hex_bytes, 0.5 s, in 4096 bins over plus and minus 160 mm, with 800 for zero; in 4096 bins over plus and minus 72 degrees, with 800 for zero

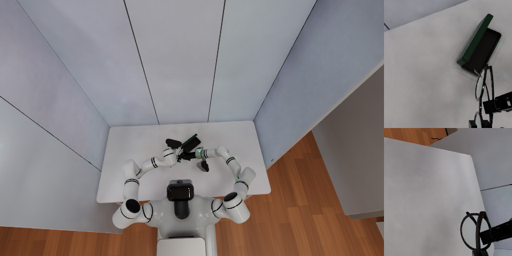R -80 1321 495, -85 52 9, -49 -84 22, 4. L -110 1307 474, 1 96 29, 95 9 -31, 13. Camera 1474, 0 88 48, 100 0 0

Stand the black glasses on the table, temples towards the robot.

800800800800800800FFF8077FC801804802801FFF
